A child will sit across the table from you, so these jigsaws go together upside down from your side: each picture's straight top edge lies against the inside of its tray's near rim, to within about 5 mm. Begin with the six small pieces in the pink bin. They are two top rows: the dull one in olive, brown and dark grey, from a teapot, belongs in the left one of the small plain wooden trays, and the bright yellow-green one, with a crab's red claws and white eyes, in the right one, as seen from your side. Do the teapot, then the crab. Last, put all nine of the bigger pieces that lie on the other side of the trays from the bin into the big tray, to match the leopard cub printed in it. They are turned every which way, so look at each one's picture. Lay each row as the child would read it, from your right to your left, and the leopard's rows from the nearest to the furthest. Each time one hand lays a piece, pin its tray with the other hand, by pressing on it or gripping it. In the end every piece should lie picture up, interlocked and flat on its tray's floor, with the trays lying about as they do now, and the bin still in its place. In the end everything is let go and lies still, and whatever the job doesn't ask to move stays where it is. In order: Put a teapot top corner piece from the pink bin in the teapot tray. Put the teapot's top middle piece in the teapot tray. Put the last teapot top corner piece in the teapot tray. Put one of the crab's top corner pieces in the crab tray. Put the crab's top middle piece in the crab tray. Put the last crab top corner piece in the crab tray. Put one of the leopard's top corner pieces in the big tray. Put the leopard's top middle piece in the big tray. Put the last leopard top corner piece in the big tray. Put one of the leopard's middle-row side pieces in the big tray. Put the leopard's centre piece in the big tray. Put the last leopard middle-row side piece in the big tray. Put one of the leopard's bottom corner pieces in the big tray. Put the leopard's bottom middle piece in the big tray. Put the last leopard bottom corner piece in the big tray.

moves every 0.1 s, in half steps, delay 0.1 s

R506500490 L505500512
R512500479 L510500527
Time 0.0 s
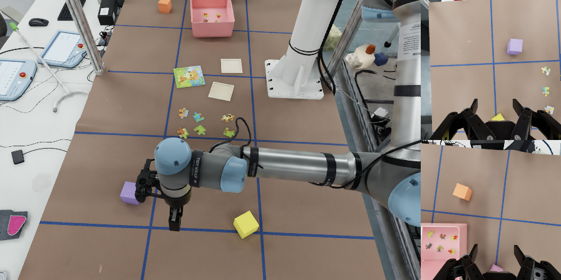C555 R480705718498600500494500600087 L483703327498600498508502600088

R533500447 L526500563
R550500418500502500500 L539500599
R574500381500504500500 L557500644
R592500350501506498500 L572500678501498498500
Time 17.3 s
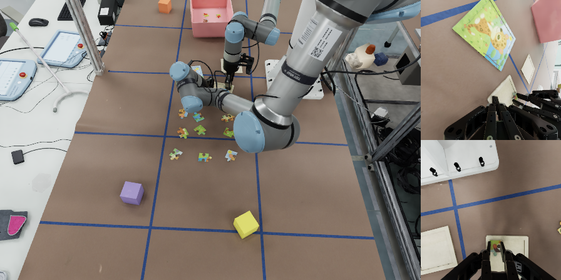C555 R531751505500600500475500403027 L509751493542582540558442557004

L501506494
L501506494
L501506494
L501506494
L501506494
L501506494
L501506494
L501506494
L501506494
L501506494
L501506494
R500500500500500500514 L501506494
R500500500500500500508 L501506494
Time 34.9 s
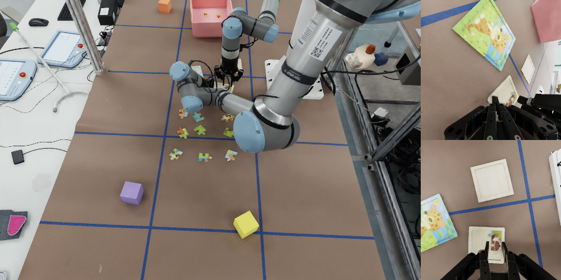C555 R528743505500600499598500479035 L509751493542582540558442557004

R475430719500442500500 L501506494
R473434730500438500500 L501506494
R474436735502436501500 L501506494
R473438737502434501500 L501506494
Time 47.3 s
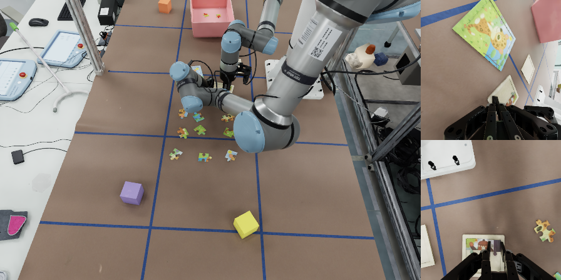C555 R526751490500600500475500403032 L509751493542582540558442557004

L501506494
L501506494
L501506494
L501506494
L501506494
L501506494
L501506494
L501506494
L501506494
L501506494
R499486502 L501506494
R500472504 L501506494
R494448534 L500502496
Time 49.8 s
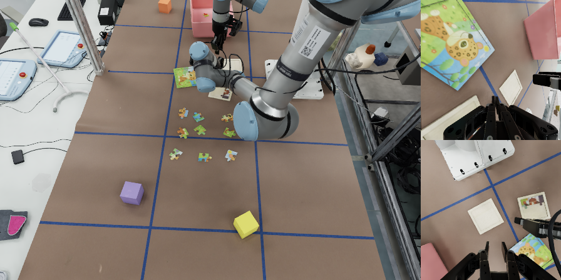C555 R517729549500600500451500413035 L522747526532582547545443569005

R470446739500534500500 L527518569501490498500
R470452739500534500500 L518514541
R470458739500534500500 L510510522
R469468741500534500500 L506504510
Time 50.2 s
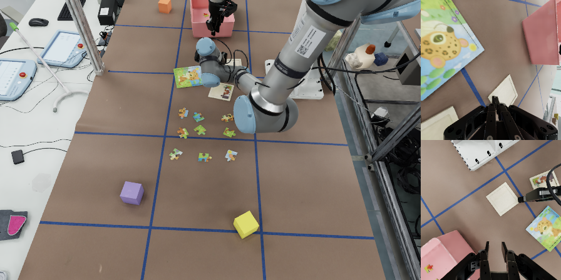C555 R513723578500600500439500421035 L526749536530582549541442571005

R469478741500534500500 L501502505
R469486741500534500500
R468490743500534500500
R468494743500534500500
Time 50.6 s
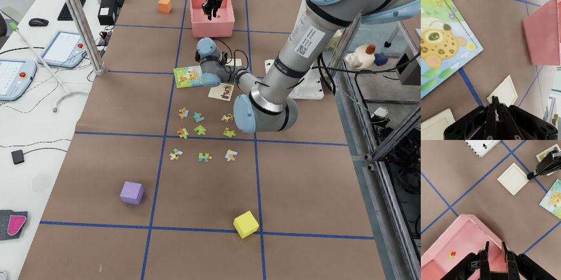C555 R509720607500600500429500430035 L526750536530582549540442571005

R468496743500534500500
R468508743500534500500
R469520741500534500500
R473568709500532500500
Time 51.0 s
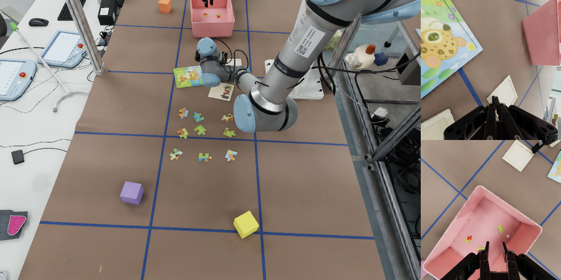C555 R504719636500600500420500441035 L526750537530582549540442571005

R478612677500530500500
R486646624500522500500
R493668579500516500500
R499654546500510500500
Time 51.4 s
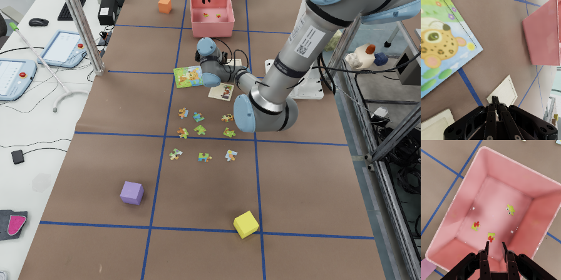C555 R501728656500600500413500450035 L526750537530582549540442571005

R502636524500506500500
R503602511
R502576504
R502550501
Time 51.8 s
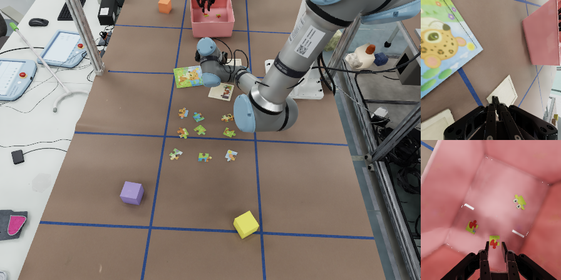C555 R501747662500600500411500454035 L526750537530582549540442571005

R502532501
R502520501
R502512501
R502508501
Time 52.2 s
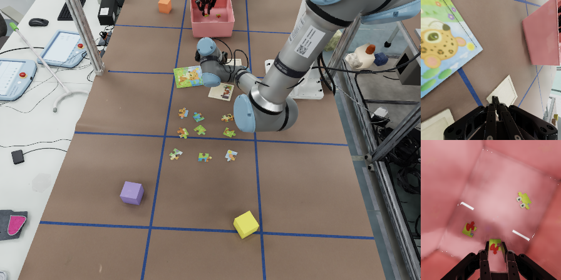C555 R501751662500600500411499454035 L526750537530582549540442571005

R501506498
R501504498
hold
hold
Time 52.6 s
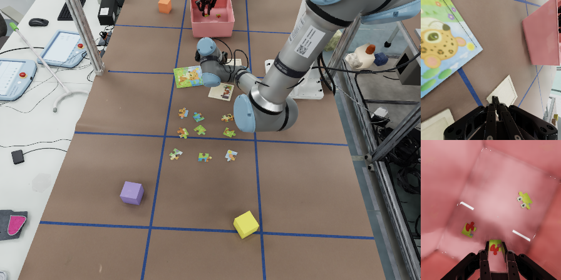C555 R501752662500600500411500454035 L526750537530582549540442571005

hold
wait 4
R500500500500500500489
R500500500500500500489
R500500500500500500489
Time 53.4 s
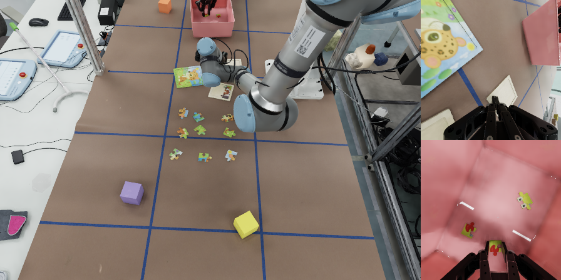C555 R501752661500600500411500454035 L526750537530582549540442571005

hold
hold
hold
hold
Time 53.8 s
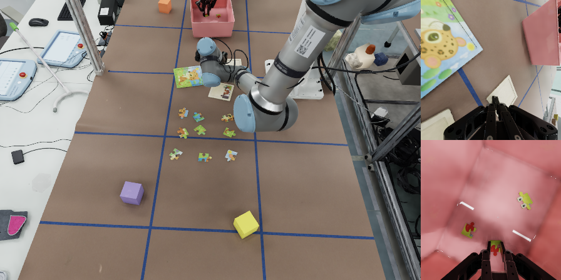C555 R501752662500600500411500454027 L526750537530582549540442571005

hold
R500486500 L500502500
R500472500 L500504500
R500428500 L500506500
R499390502500498500500 L500508500
R505344487500486500474 L502506501
R513312470500474500474 L502504501
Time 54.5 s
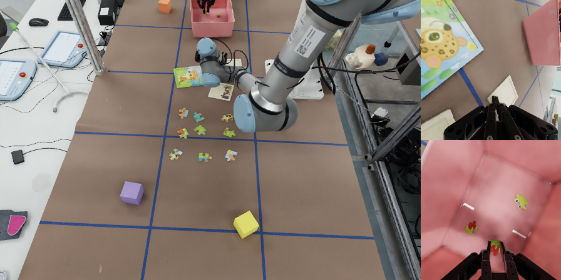C555 R501745661500600500411500453027 L526750536530582549540442571005

R532326421500462500474 L502502504
R552352375500452500490 L502502504
R570398332500446500490 L502502504
R582438303500440500490 L502502504
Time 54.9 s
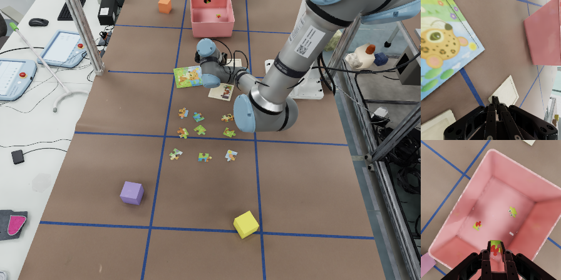C555 R504725653500600500419500442027 L526751536530582549540442571005

R589466283500438500490 L503502502
R592482274500438500490 L503502502
R593492269500438500490 L503504499
R594496268500438500490 L501504498
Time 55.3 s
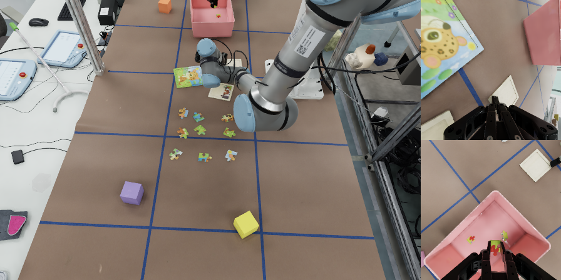C555 R514720628500600500436500423027 L526751537530581550540442571005

R594508268499438502490 L500504496
R595520269499436502490 L500504496
R593544272499436502490 L500506496
R593564276500436500490 L500506496
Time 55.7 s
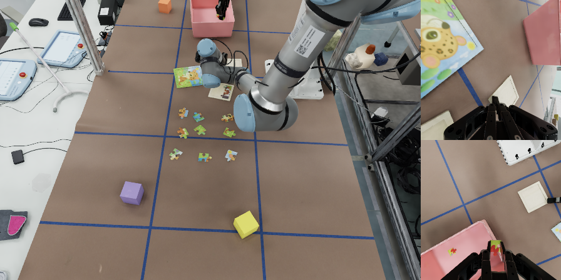C555 R525721601500600500458500409027 L526751537530581550541442571005

R589588283500438500490 L500506496
R588606290500438500490 L499506495
R579616308500444500490 L499506495
R572622324500450500490 L499506495
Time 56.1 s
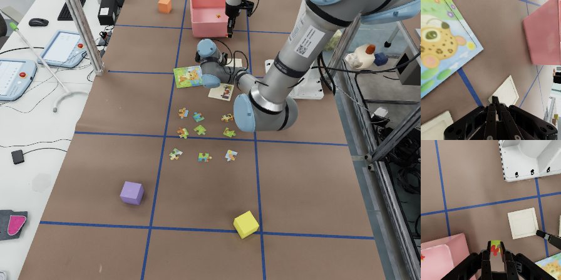C555 R535730575499600500482500402027 L526751537530581550541442570005

R555614365500464500490 L500506493
R541606401500476500490 L500504493
R527584437500486500490 L500504493
R517566463500492500490 L500504493
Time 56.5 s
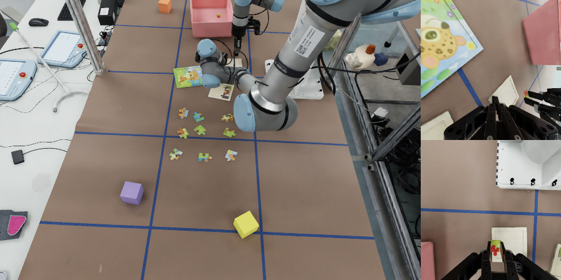C555 R542744557499600500499500400027 L526751537530581550541442570005

R509544480 L500504493
R505528491 L500506493
R503518495 L500506493
R501512498 L500506493
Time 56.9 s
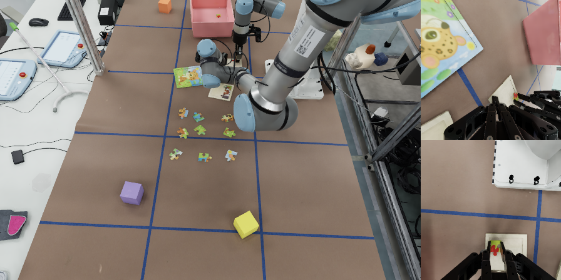C555 R543750554499600500501500400027 L526751537530581550541442570005

R501508498 L500506493
R501504498 L500506493
L500506493
L500506493
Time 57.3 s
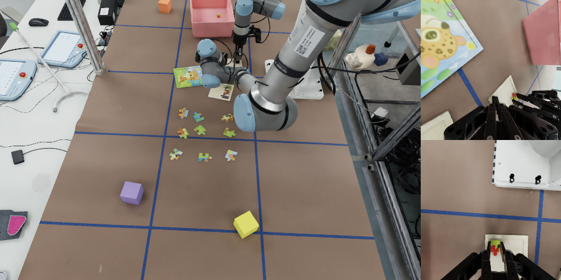C555 R544751554499600500502500400027 L526751537530581550541442570005

L500506493
L500504493
L500506493
L500506493
L500506493
L500506493
L500506493
L500506493
L500506493
R502500504 L500506493
R504500505 L500506493
R504500505 L500506493
R504500505 L500506493
R502500504 L500506493
L500506493
L500506493
L500506493
L500506493
L500506493
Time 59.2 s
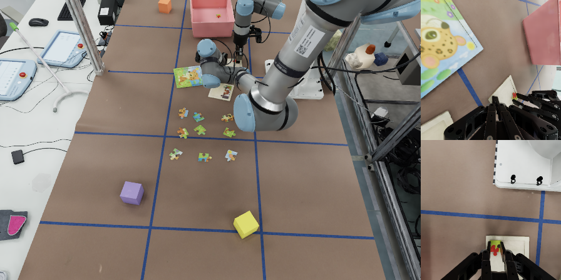C555 R544751555499600500502500400027 L526751537530581550541442570005

L500506493
L500506493
L500506493
L500506493
L500506493
L500506493
L500506493
R500500500500500500514 L500506493
R500500500500500500508 L500506493
R500500500500500500508 L500506493
R500500500500500500508 L500506493
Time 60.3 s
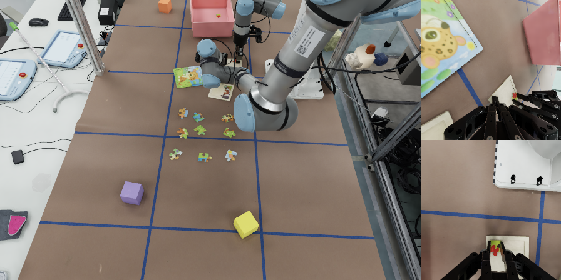C555 R544751554499600500502500400027 L526751537530581550541442570005

R500500500500500500508 L500506493
L500506493
L500506493
L500506493
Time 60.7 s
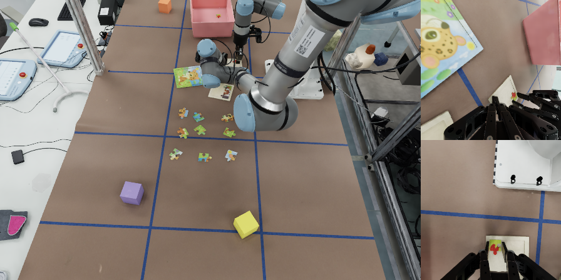C555 R544751554499600500502500400035 L526751537530581550541442570005

L500506493
L500506493
L500506493
L500506493
L500506493
L500506493
L500506493
R499486502 L500506493
R498472503 L500506493
R485438526500504500500 L500506493
R470408547500508500500 L500506493
R443388590500518500500 L500506493
R423376624500526500500 L500506493
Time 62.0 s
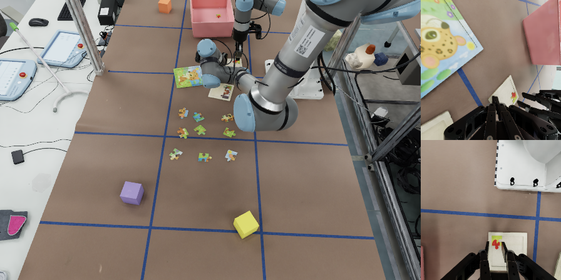C555 R543745557499600500501500400035 L526751537530581550541442570005

R406374654500534500500 L500506493
R395376673500538500500 L500506493
R387388686500540500500 L500506493
R382400695498542499500 L500506493
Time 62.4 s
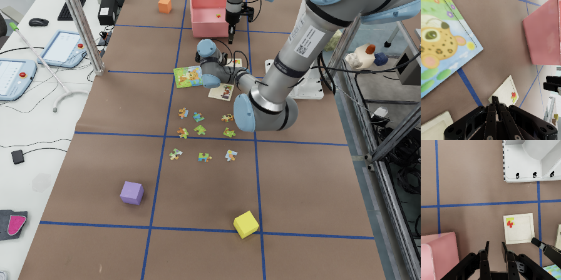C555 R532731573499600500488500401035 L526751537530581550541442570005

R377424704498542499500 L500506493
R374444709498542499500 L500506493
R371470710498542499500 L500506493
R371492714500542500500 L500506493
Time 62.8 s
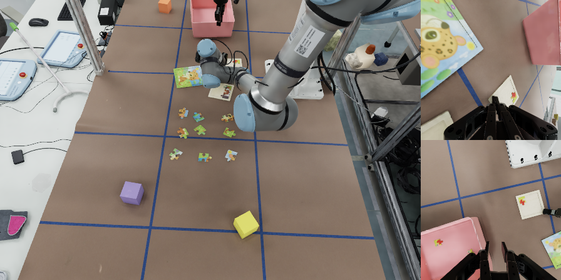C555 R517721597500600500471500404035 L526751537530581550541442570005

R384548692500542500500 L500506493
R399596670500542500500 L500506493
R429638623500534500500 L500506493
R454666582500528500500 L500506493
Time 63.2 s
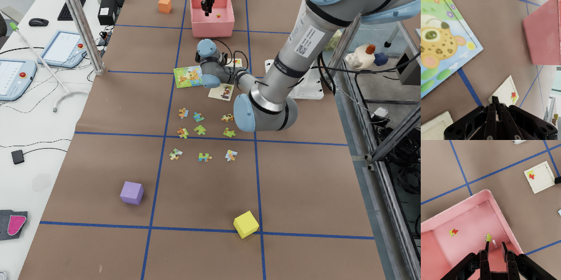C555 R504723618500600500457500410035 L526751537530581550541442570005

R475656548500518500500 L500506493
R489640526500512500500 L500506493
R497608512 L500506493
R500578504 L500504493
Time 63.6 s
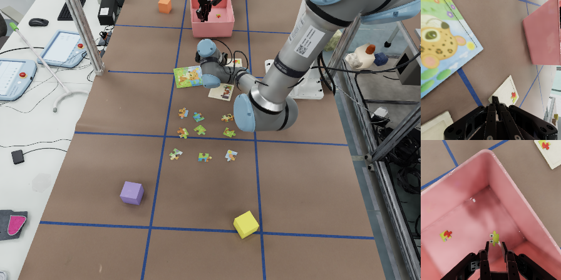C555 R499743628500600500447500415035 L526751537530581550541442570005

R499552502 L500506493
R500532500 L500506493
R500520500 L500506493
R500512500 L500506493
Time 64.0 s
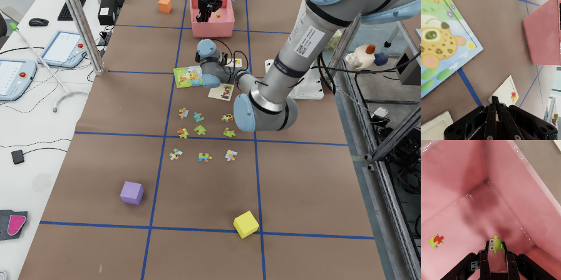C555 R499751628500600500446500416035 L526751537530581550541442570005

R500506500 L500506493
R500504500 L500506493
L500506493
L500506493
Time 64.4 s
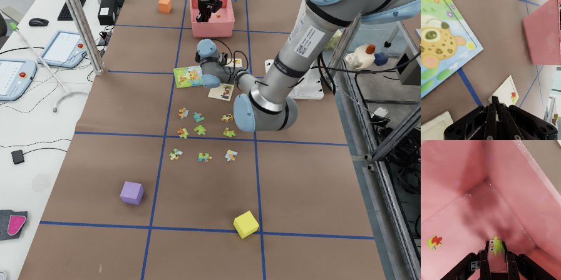C555 R499752628500600500446500416035 L526751537530581550541442570005

L500506493
L500506493
L500506493
L500506493
L500506493
L500506493
L500506493
L500506493
L500506493
R500500500500500500489 L500506493
R500500500500500500489 L500506493
R500500500500500500489 L500506493
L500506493
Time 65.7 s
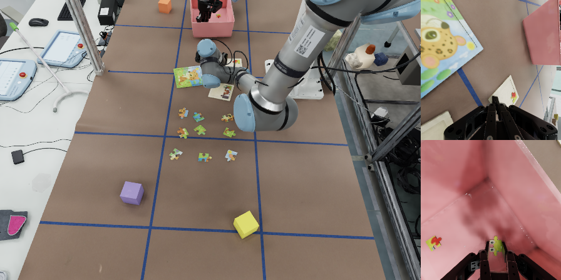C555 R499752628500600500446500416031 L526751537530581550541442570005

R500500500500500500495 L500506493
L500506493
L500506493
L500506493
L500506493
L500506493
L500506493
L500506493
L500506493
L500506493
L500506493
R500486500 L500506493
R500474500 L500506493
R500436500500504500490 L500506493
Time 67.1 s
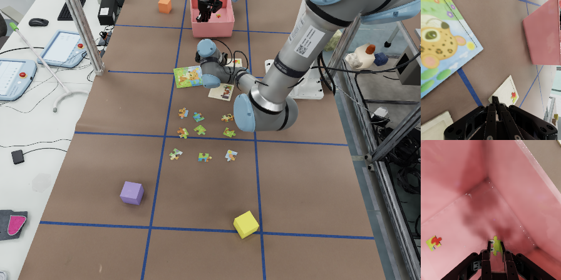C555 R499752628500600500446500416027 L526751537530581550541442570005

R499400502500510500490 L500506493
R501368498500546500490 L500504493
R504346493500580500490 L500506493
R515348474500614500490 L500506493
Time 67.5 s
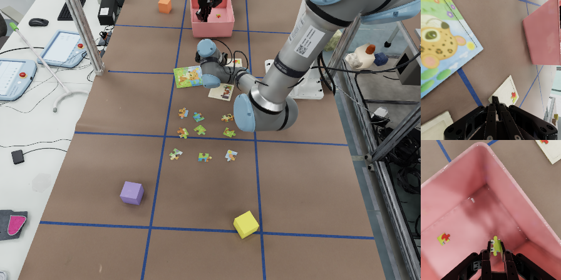C555 R499742628500600500441500419027 L526751537530581550541442570005

R524358459500636500490 L500506493
R539386433500650500490 L500506493
R552410410499658502490 L500506493
R561440392499664502490 L500506493
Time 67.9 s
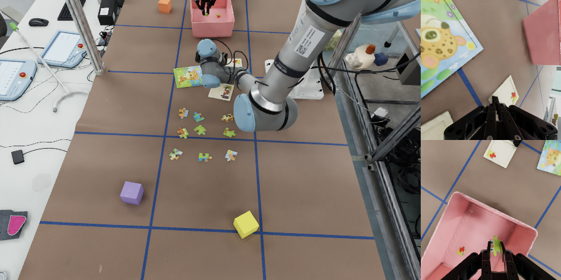C555 R501725623500600500408500460027 L526751537530581550541442570005

R568464380499666502490 L500506493
R573482371498670499490 L500506493
R576492366498674499490 L500506493
R579504361498678499490 L500504493
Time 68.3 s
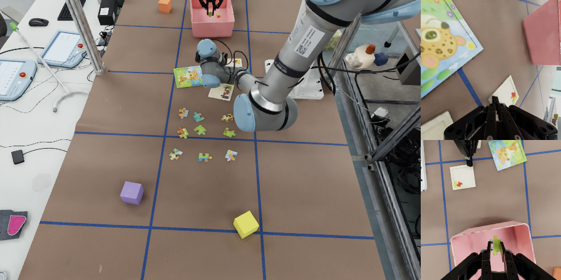C555 R508720611500600500402500522027 L526751537530581550541442570005

R582510355498684499490 L500506493
R584520352500690500490 L500506493
R586528349500694500490 L500506493
R587540347500700500490 L500506493
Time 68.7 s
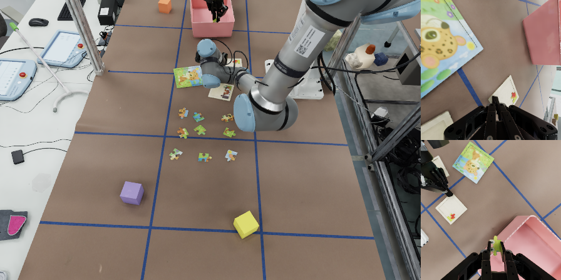C555 R516720597500600500433500574027 L526751537530581550541442570005

R588550345500706500490 L500506493
R589560343500710500490 L500504493
R590568342500716500490 L500504493
R591576340500722500490 L500506493
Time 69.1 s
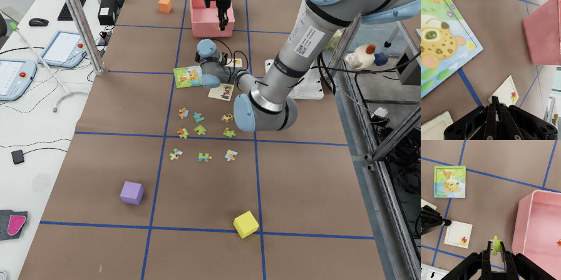C555 R523724584500600500487500599027 L526751537530581550541442570005

R593580336500726500490 L500506493
R594586335498732499490 L500506493
R596590331498736499490 L500506493
R596600336497726501490 L500506493
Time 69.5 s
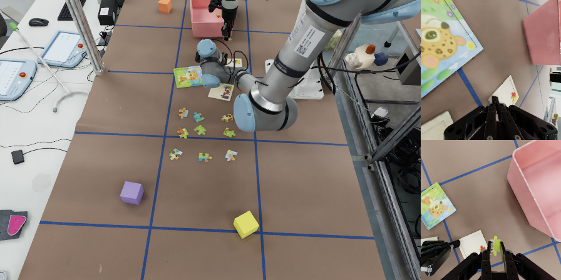C555 R530730571500600500548500588027 L526751537530581550541442570005

R593608339498714499490 L500506493
R582612358498682499490 L500506493
R571614377500652500490 L500506493
R558602404500616500490 L500506493
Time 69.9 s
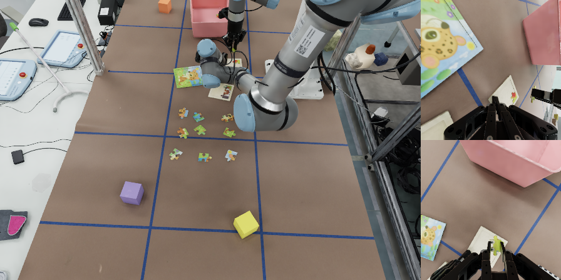C555 R537739558500600500590500543027 L526751537530581550541442570005

R542586432500580500490 L500506493
R526558460500546500490 L500504493
R514536480500522500490 L500506493
R506522490500510500490 L500506493
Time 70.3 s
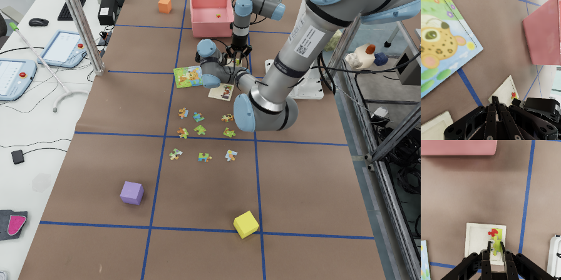C555 R543749548500600500600500505027 L526751537530581550541442570005

R503512495 L500506493
R501508498 L500506493
R501504498 L500506493
L500506493
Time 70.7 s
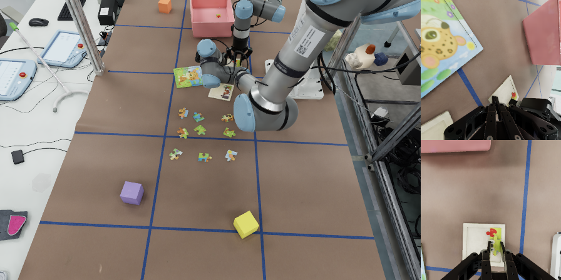C555 R544751548500600500600500502027 L526751537530581550541442570005

L500506493
L500506493
L500506493
L500506493
L500504493
L500504493
L500504493
L500506493
L500506493
L500506493
R500500500500500500514 L500506493
R500500500500500500508 L500506493
R500500500500500500508 L500506493
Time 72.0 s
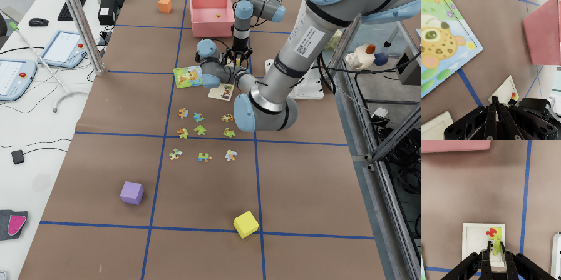C555 R544751547500600500600500502027 L526751537530581550541442570005

R500500500500500500508 L500506493
R500500500500500500505 L500506493
L500506493
L500506493
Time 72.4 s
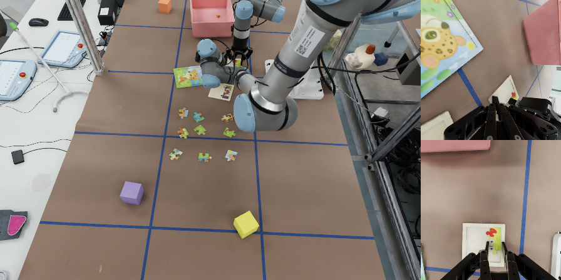C555 R544751547500600500600500502034 L526751537530581550541442570005

L500506493
L500506493
L500506493
L500506493
L500506493
L500506493
L500506493
L500506493
R499486502 L500506493
R498472503 L500506493
R493438528500492500500 L500506493
R487410555500486500500 L500506493
R475392606500466500511 L500506493
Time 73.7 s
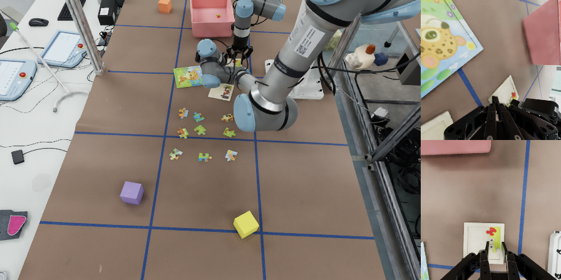C555 R544748548500600500600500503034 L526751537530581550541442570005

R468380646500448500511 L500506493
R463380680500432500511 L500506493
R459380698500422500511 L500506493
R457390713500416500500 L500506493
